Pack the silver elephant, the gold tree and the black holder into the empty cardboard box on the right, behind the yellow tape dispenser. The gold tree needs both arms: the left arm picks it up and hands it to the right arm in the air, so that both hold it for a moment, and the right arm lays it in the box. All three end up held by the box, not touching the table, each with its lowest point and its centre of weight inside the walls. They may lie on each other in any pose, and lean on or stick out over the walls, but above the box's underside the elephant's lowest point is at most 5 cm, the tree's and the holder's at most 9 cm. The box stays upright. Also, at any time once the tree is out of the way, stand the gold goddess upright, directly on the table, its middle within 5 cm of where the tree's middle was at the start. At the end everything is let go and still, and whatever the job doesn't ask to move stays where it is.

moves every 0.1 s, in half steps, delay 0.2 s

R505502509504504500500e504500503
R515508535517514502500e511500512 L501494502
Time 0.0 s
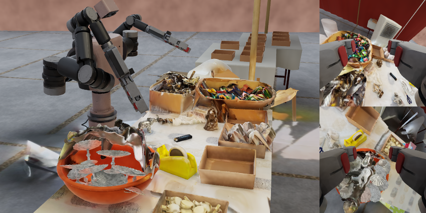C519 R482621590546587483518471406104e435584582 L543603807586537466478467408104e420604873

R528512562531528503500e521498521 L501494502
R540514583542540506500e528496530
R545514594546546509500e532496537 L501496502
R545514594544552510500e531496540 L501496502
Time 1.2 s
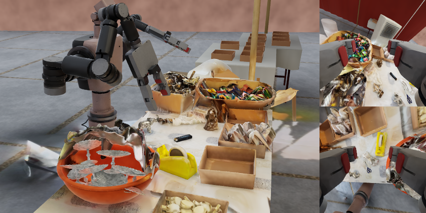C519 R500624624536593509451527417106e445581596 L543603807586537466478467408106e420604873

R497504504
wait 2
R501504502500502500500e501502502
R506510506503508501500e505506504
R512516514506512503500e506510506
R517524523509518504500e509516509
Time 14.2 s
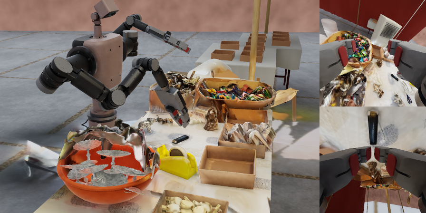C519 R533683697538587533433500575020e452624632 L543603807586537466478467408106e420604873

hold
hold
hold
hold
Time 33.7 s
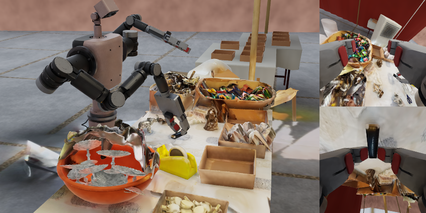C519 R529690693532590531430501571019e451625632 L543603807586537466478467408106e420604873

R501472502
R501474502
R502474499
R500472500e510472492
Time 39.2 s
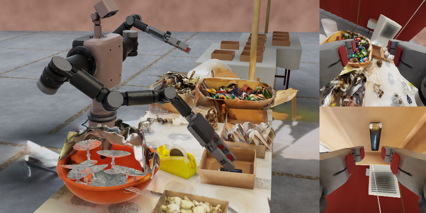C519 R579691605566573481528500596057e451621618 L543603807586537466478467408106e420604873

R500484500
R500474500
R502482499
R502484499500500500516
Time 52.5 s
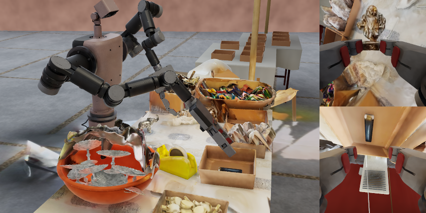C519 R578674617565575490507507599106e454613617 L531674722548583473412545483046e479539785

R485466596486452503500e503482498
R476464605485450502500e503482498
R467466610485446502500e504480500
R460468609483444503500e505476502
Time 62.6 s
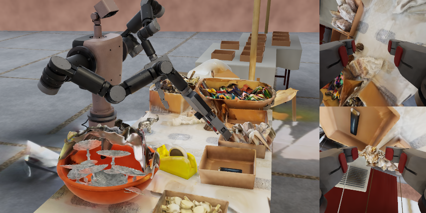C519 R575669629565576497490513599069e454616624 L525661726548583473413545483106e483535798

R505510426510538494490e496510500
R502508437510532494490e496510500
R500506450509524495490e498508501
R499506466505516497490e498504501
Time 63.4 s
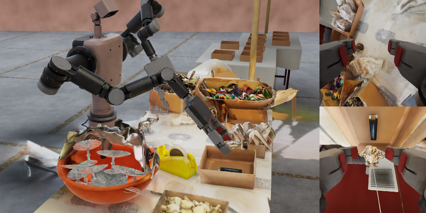C519 R576671608566573481528500596069e452619624 L525661726548583473413545483106e483535798

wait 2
R500512500
R500524500
R500520500
R500518500
R500524500
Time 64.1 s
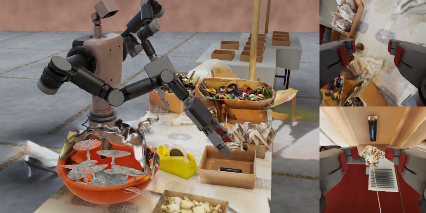C519 R576674608565573481528500596069e452620624 L525661726548583473413545483106e483535798

R497518499e497504483
R498518501e498504480
R499524498
R499516498
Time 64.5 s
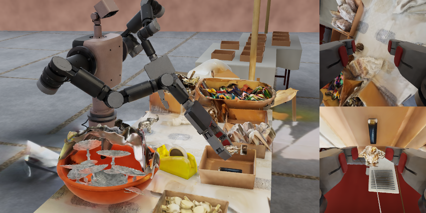C519 R576678608566573481528500596069e451622622 L525661726548583473413545483106e483535798

R499518498
R500524500
R500518500
R500518500
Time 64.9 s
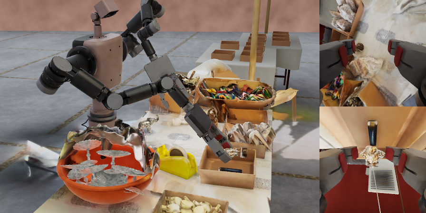C519 R576682608566573481528500596069e451624621 L525661726548583473413545483106e483535798

R500524500
R500516500e499500489
R500518500e500500488
R500524496
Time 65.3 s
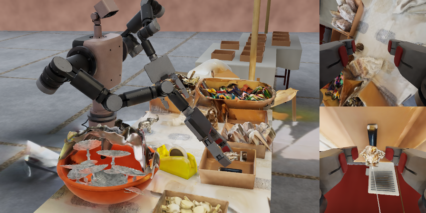C519 R576687608565573481528500596069e450625621 L525661726548583473413545483106e483535798

R499516498
R498518501
R500524500
R499518498
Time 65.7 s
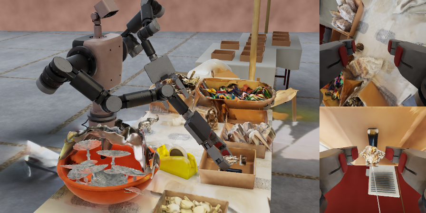C519 R576690608566573481528500596069e449626620 L525661726548583473413545483106e483535798

R500514500
R500520500
R500520500
R500516500
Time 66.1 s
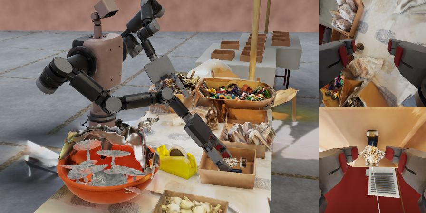C519 R576694608566573481528500596069e449627620 L525661726548583473413545483106e483535798

R500512500
R498512501
R498506501498500501535
R500498500498500501535e503492489
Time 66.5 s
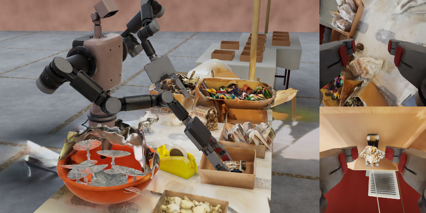C519 R576697608566573481528500596069e449628620 L525661726548583473413545483106e483535798

R500494500500500500535e502492487
R500494496
R500496500
R500496500
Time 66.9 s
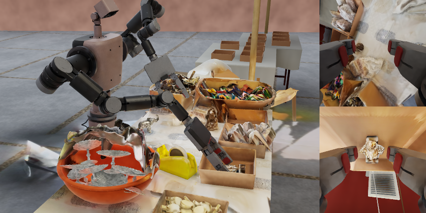C519 R576697608565573481528500596098e449627619 L525661726548583473413545483106e483535798

R502484499
R502474499
R501482502
R500484500
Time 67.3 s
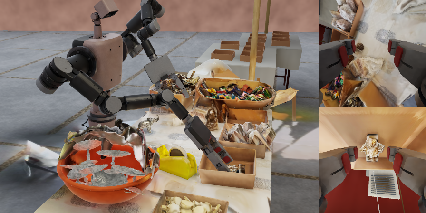C519 R576694608565573481528500596098e449626619 L525661726548583473413545483106e483535798

R500476500
R502482499
R502482499
R500476500
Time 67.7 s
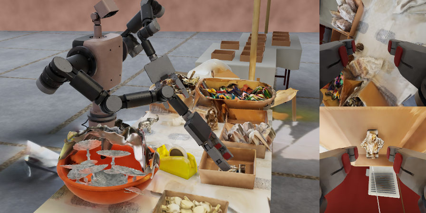C519 R576690608566573481528500596098e450625619 L525661726548583473413545483106e483535798

R501484502
R500482500
R500476500
R502484499
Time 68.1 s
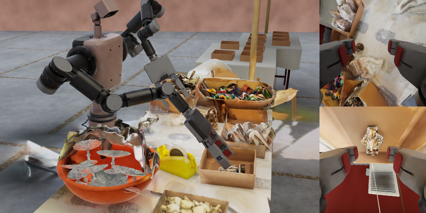C519 R576687608565573481528500596098e450624618 L525661726548583473413545483106e483535798

R500484500500500500505
R500474500500500500505
R503482501
R500482500
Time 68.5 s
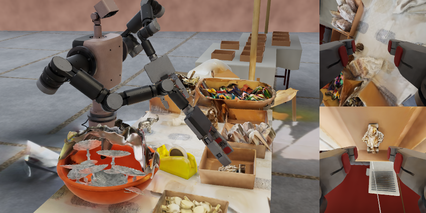C519 R576682607565573480528500596103e451622618 L525661726548583473413545483106e483535798

R500476500
R503482501
R500482500
R500476500
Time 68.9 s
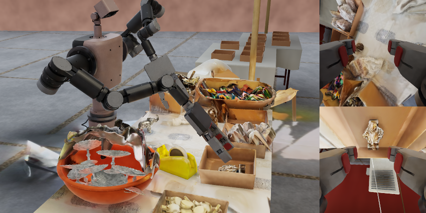C519 R576678608565573481528500596103e452620618 L525661726548583473413545483106e483535798

R503482501
R501494502
Re500496491
Re500496491
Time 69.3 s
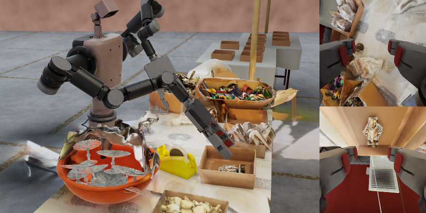C519 R576675608565573480528500596103e452619618 L525661726548583473413545483106e483535798

R500500496
hold
hold
hold
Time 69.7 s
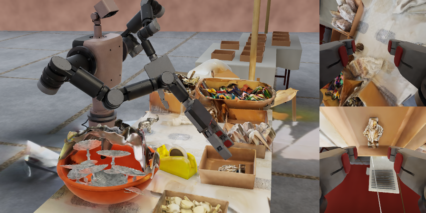C519 R576675608565573480528500596103e452618617 L525661726548583473413545483106e483535798

R499498507e500500500
R496498530504498500500e500504500
R489498563512494500500e497508499
R481498593514490501500e497510499
R469500620518486504500e496514500
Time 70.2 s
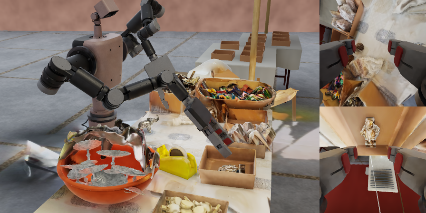C519 R575674615566574485526496597103e452619617 L525661726548583473413545483106e483535798

R453502645522482506500e496514500
R433502663523476508500e495518498
R411504673522472511500e493520499
R386504678522470515500e494520501
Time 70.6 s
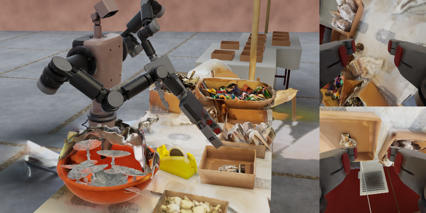C519 R565674645563577505513482598103e451622617 L525661726548583473413545483106e483535798

R362506675520466516500e492520502
R342506664517462518500e491520500
R329506641513462520500e492518502
R318504622510462517500e492518502
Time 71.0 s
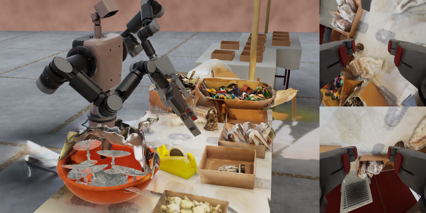C519 R536676682549581532492468594103e449626617 L525661726548583473413545483106e483535798

R318506597507462517500e492518502
R328506573504464516500e492516502
R347504551502468512500e493514504
R377504530501474511500e494512501
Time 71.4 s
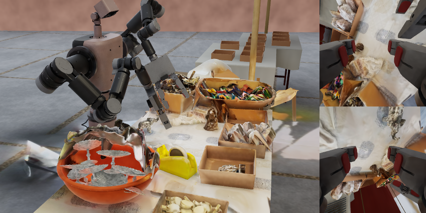C519 R498676704527584547471460587103e448630618 L525661726548583473413545483106e483535798

R409502517500480509500e496508500
R447502507500488504500e498504501
R480500502e500502500
R496502500
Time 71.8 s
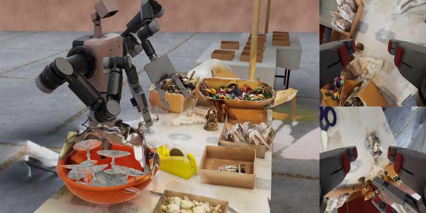C519 R478677709514585551461458582103e447632618 L525661726548583473413545483106e483535798

hold
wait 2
R498510505495498507500
R498518513491496517500
R501520513491496517494e513486552
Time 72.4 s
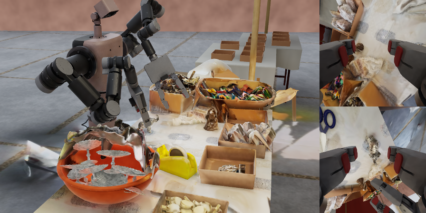C519 R477679709511586549462458582103e447631620 L525661726548583473413545483106e483535798

R503520517493496513494e509494552
R497520520497498511500
R498520513497498506500
R500522512499498503493
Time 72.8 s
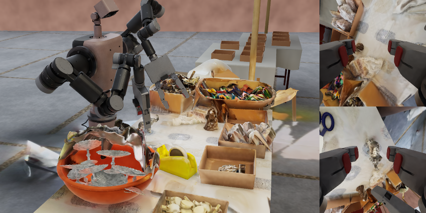C519 R478683712501590545464459584096e449629628 L525661726548583473413545483106e483535798

R500524512501500502493
R498526513e490518519
R498524513e489518522
R496520514
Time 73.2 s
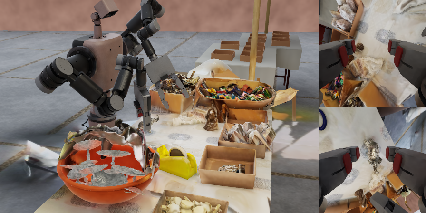C519 R478688715500589545464458583090e449630630 L525661726548583473413545483106e483535798

R499520510
R499518507498498501495
R499516507498500501495
R499506503500500500471e492512514
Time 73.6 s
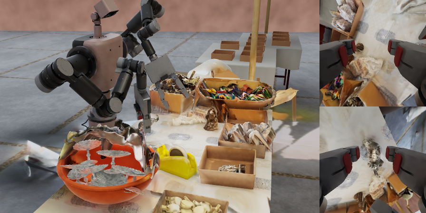C519 R478692717499590544464458584083e447633633 L525661726548583473413545483106e483535798

R498502501500500500470e492512514
R499500503500500500492
R498500501500500500493
R500500500500500500494
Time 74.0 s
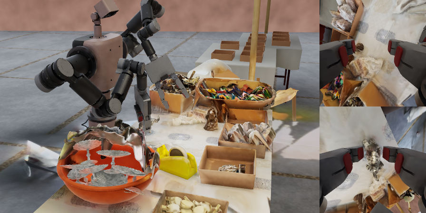C519 R478693717499590544464459584050e446634634 L525661726548583473413545483106e483535798

R500500500500500500492
R500500500500500500491
hold
R500500500500500500472
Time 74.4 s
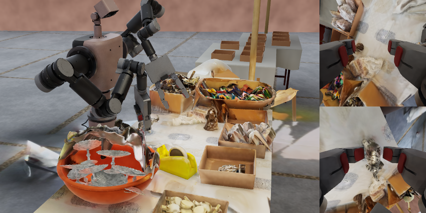C519 R477693717499590544464459584035e446634635 L525661726548583473413545483106e483535798

R500500500500500500477
R500500500500500500479e495508507
R500500500500500500479e495508507
R499488503502500499479
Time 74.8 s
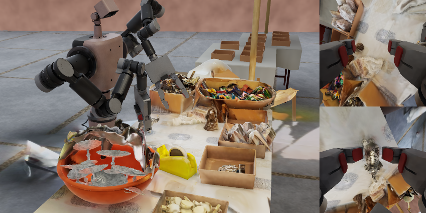C519 R478693717499590544464459584026e446634635 L525661726548583473413545483106e483535798

R500478500
R500474500
R502474499
R502474499
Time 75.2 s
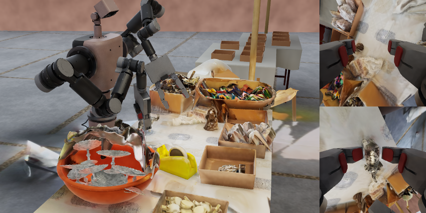C519 R477690717499590544464458583026e447634636 L525661726548583473413545483106e483535798

R500474500
R501472502
R503472501e514472497
R503472501e516470491
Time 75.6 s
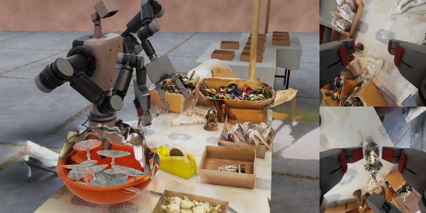C519 R477684717499590544464458583026e449630636 L525661726548583473413545483106e483535798

R501476497
R502474499
R502472499
R502474499
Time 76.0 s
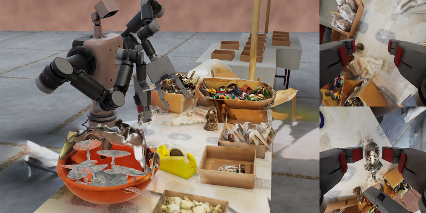C519 R477679717499590544464459584026e451625635 L525661726548583473413545483106e483535798

R501474502e513468490
R501474502e514464488
R503476496
R503474498
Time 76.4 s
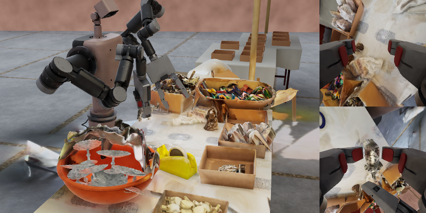C519 R477672718499589545463458583026e453620635 L525661726548583473413545483106e483535798

R502474499
R500472500e510466492
R500472500e509462488
R504486495
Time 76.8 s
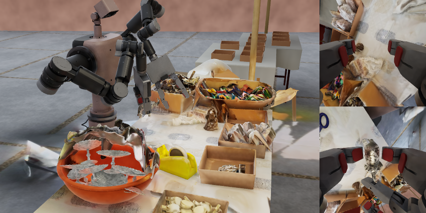C519 R477667718499589545464458583026e455615634 L525661726548583473413545483106e483535798

hold
hold
hold
L505504504499494503500e499500498
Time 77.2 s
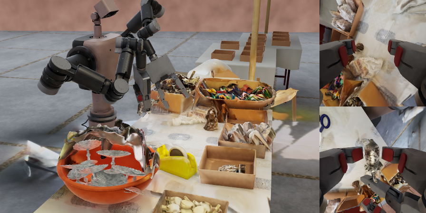C519 R478665718499589545464458583026e456612633 L525661726548583473413545483106e483535798

L514514513496480509500e504504495
L531526522490464515500e513510495
L545534528486452519500e520514495
L563538531483440523500e526518493
L578536530480434522500e527522492
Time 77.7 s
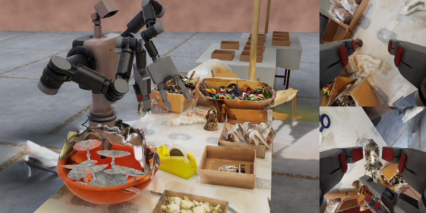C519 R478665717500589545464458583026e456612633 L530666730545586478415534459106e485537797

L592530529477432517500e530522492
L602522530475432512500e529524495
L602516530475440509500e526522497
L595510527480450505500e523520496
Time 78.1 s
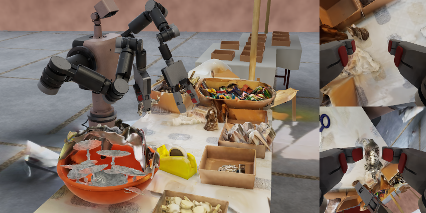C519 R478665717500589545464458583026e456612633 L549672735542589485444513418106e491541795

L580504524485460502500e519516496
L547502515491478500500e511510499
L517502506497494499500e504504500
hold
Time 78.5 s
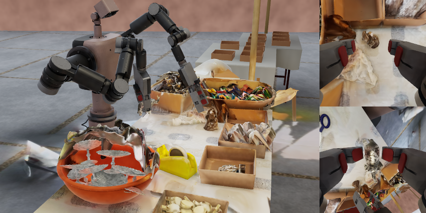C519 R478665717500589545464458583026e456612633 L565673739545588487470501405106e494544795

hold
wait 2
R528504493499506498490e500498496
R608514467501526493490e501498477
R700524416501550486490e499498453
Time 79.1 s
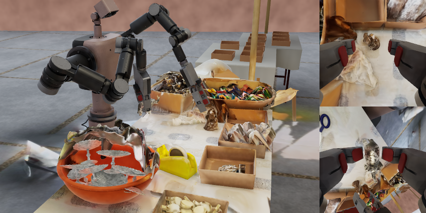C519 R480665717500590544465459584026e455612631 L565673740545588486470501405106e495545795

R767530338496566477490e497496433
R666518382497540486490e497496458
R664514335490542483490e495494455
R727512229481558470490e489490435
